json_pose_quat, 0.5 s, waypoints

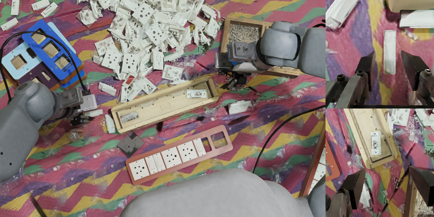R 383 -226 143, 9 33 -94, 97 -26 0, 61. L 410 160 22, -1 -35 -94, -100 3 0, 36. Camera 100 25 1450, 18 -5 -98, -27 -96 0
{"right": {"position": [0.383, -0.226, 0.143], "rotation": [0.105, -0.781, -0.601, -0.138], "gripper": 0.061}, "left": {"position": [0.410, 0.160, 0.022], "rotation": [0.126, 0.685, -0.707, 0.124], "gripper": 0.036}}

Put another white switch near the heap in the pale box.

{"right": {"rotation": [0.106, -0.781, -0.600, -0.137], "gripper": 0.062}, "left": {"position": [0.408, 0.158, 0.029], "rotation": [0.124, 0.684, -0.709, 0.120], "gripper": 0.000}}
